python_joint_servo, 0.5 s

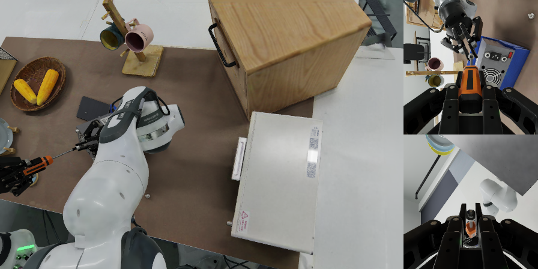R joints 7 13 5 -125 80 86 6, 405 -1 210, -40 91 -6, -72 -35 -60, 14. L joints -30 -40 -12 -144 159 197 -93, 316 63 277, 68 -52 -51, -55 10 -83, 26. Camera 254 -572 924, 31 24 -92, 20 -96 -18
right.servo_j([0.124, 0.225, 0.092, -2.173, 1.400, 1.505, 0.102])
right.gripper.move(0.014)
left.servo_j([-0.516, -0.705, -0.207, -2.509, 2.781, 3.447, -1.615])
left.gripper.move(0.026)

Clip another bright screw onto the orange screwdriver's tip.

right.servo_j([0.123, 0.224, 0.086, -2.173, 1.392, 1.492, 0.101])
right.gripper.move(0.000)
left.servo_j([-0.507, -0.664, -0.226, -2.483, 2.815, 3.447, -1.197])
left.gripper.move(0.000)
